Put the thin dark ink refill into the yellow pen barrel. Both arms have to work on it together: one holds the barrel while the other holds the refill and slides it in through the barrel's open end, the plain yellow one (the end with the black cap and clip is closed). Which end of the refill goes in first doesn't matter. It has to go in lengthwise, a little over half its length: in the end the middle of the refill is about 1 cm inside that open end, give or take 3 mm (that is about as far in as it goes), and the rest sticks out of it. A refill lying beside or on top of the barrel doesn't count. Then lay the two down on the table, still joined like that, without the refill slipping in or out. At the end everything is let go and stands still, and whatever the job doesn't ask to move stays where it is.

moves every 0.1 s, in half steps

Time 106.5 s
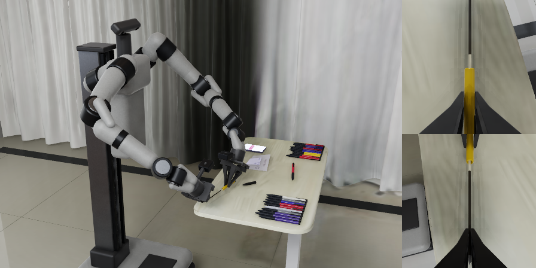C520 R506695621542568561583500444002e414611611 L523696647468583454417499556011e500624745

R516500522
R523500534
R528498541
R527496539
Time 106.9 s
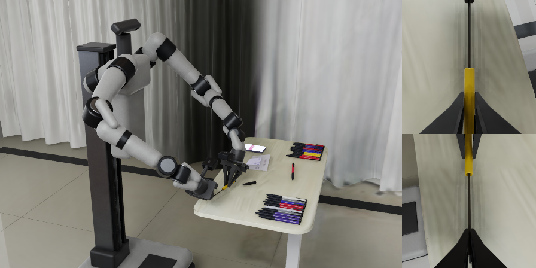C520 R510695626542568561582500443002e416612612 L524696647468583454417499556011e500624745

R523496534
R517498524
R514498521
R513500519
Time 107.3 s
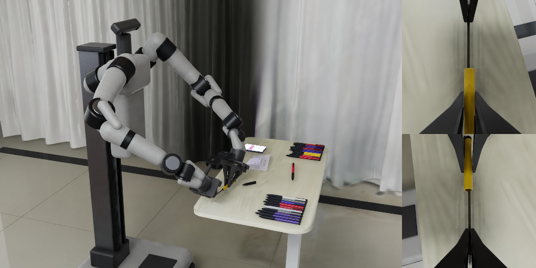C520 R513695630542568561582500443002e417613612 L524696647468583454417499556011e500624745

R512498521
R511498519
R508498512
R508498510
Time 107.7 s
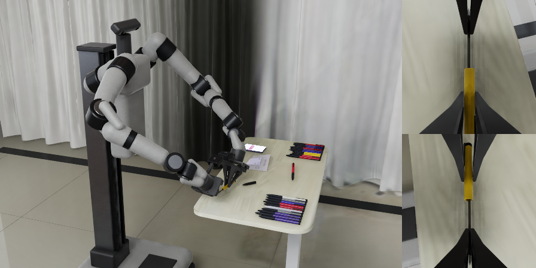C520 R515695633542567561582500443002e418614612 L524696647468583454417499556011e500624745

R507498512
R507498514
R509498514
R508498510
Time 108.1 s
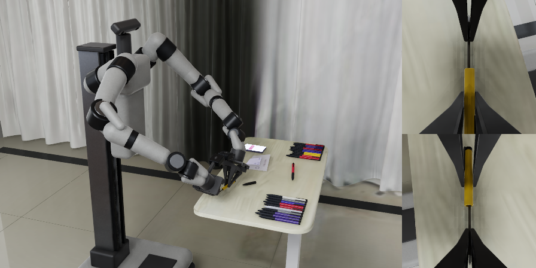C520 R516695635542567561582500443002e419614613 L524696647468583454417499556011e500624745

R505498507
R502498506
R501498504
R501498504
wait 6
R502500506
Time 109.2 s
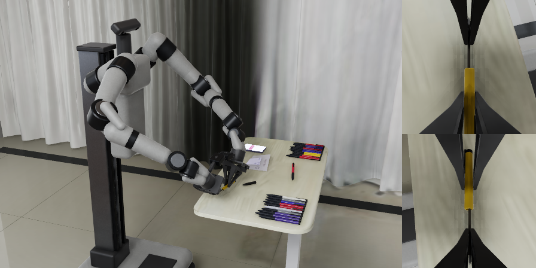C520 R516695635542568561583500444002e419614613 L524696647468583454417499556011e500624745

R505500507
R505500507
hold
hold
hold
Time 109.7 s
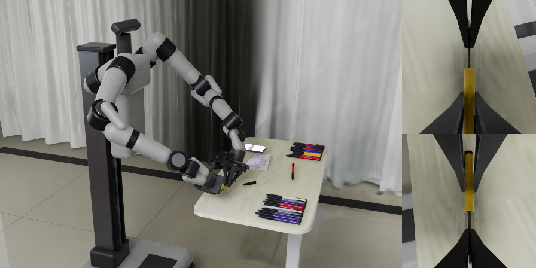C520 R516695636541568561583500444002e419615613 L524696647468583454417499556011e500624745

R501498502500500500539
R501498502500500500539
R500500500500500500529
R499502498500500500508
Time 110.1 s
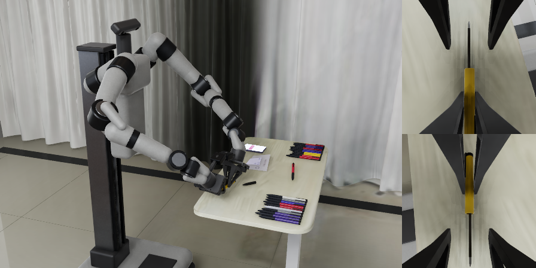C520 R517695636541568561583500444039e419614613 L524696647468583454417499556011e500624745

hold
hold
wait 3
R491490486 L500508500
R484480474 L500518500
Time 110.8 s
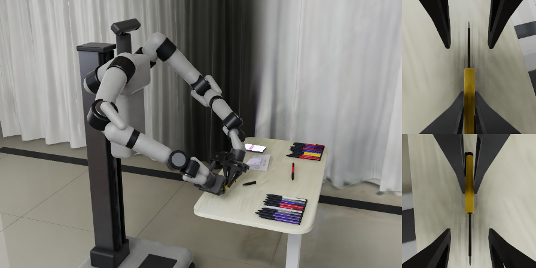C520 R516694635541568561583500444039e419614612 L524696647468583454417499556011e499624745

R475470460 L500522500
R473460461 L500522500
R476460464 L501514497
R479464465 L501508497
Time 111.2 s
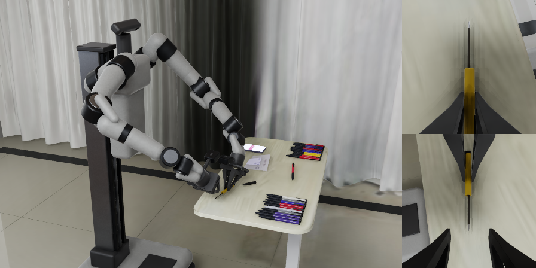C520 R511689628541568560582500443039e415608611 L523700647467583454417498556011e499625744

R487470475 L501502497
R491476482 L504502499
R497484492 L504502499499500498519
R499488498 L504502499499500498519
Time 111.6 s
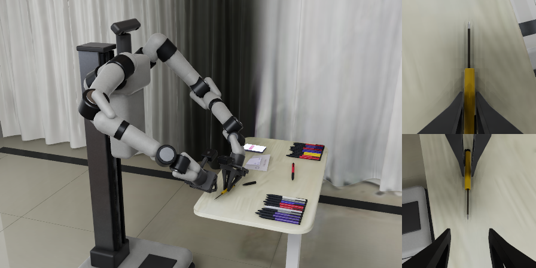C520 R509686625541569560582500443039e413605611 L523700647467583454418499557019e499625744

R503490501 L502500499499500498516
R503490501 L502500499
R503492501
R503492501
R503492501
R503492501 L504502499
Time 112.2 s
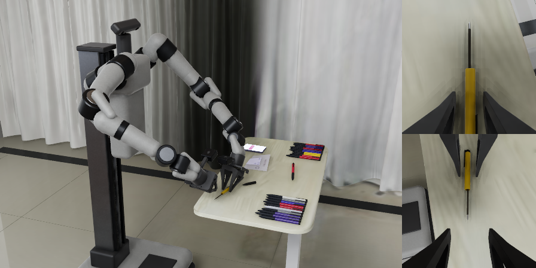C520 R509686625541569560582500443039e413605611 L523700647468583454418499557028e499625744

R503492501
R500492500 L503482501
R500496500 L503464503
L510454511
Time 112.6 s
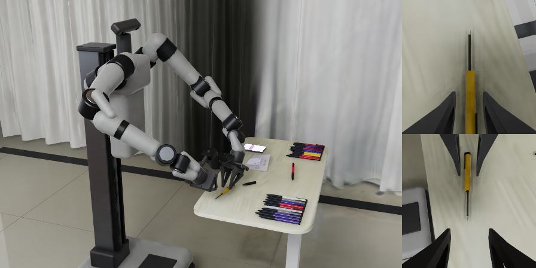C520 R509685625541568561583500444039e413605611 L523696647468583453418500557028e499624746

L518456519
L515468524
L509478520
L505482515
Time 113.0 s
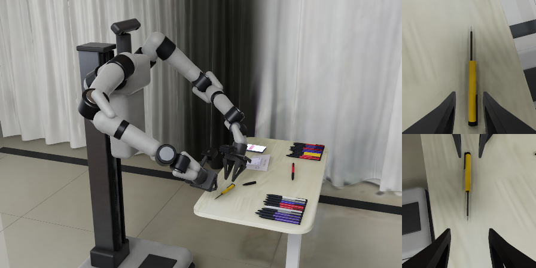C520 R509685625541568561583500444039e413605611 L526690650469583454418501557028e501621749

L504482511
L507484512
L506486511
L503488509
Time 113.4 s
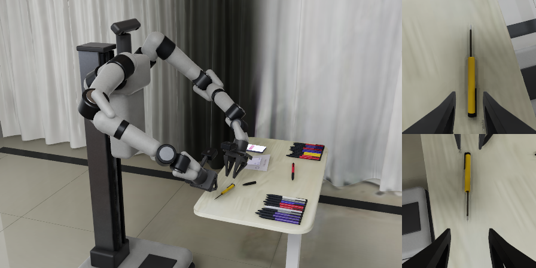C520 R509685625541568561583500444039e413605611 L527688651469583454418501557028e501619751

L503488509
L503488509
L505488509
L503490508
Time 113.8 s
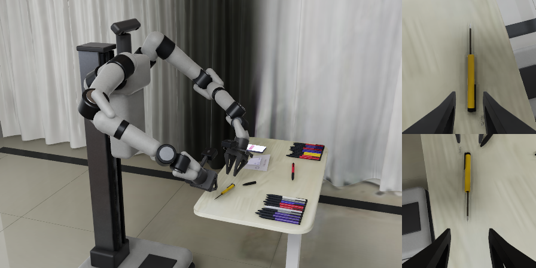C520 R509685625541568561583500444039e413605611 L527686653469583454418501557028e502618752

L501494504
L499496503
hold
hold
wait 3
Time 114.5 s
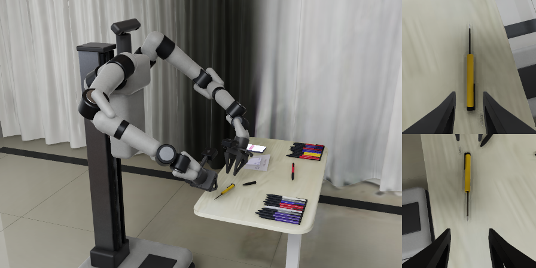C520 R509685625541568561583500444039e413605611 L527686653468583454418500557028e502618752

hold
hold
hold
hold
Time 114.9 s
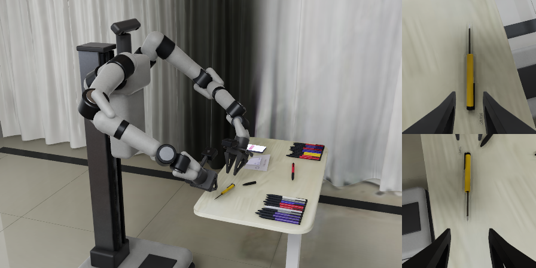C520 R509685625541568561583500444039e413605611 L527685653468583454418500557028e502618752

hold
hold
hold
hold
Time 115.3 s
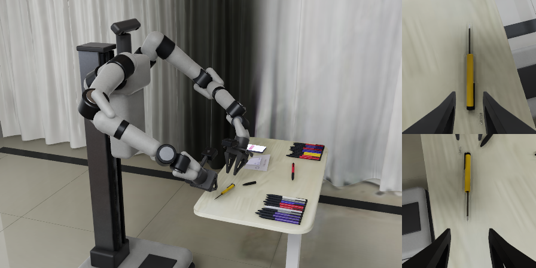C520 R509685625541568561583500444039e413605611 L527685653468583454418500557028e502618752

hold
hold
hold
hold
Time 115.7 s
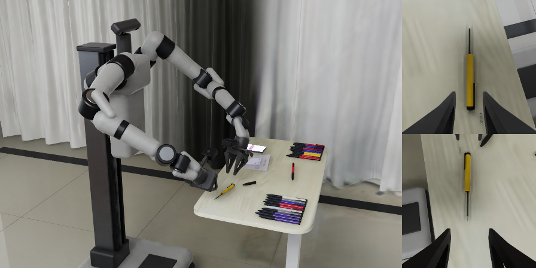C520 R509685625541568561583500444039e413605611 L527685653468583454418500557028e502618752

done
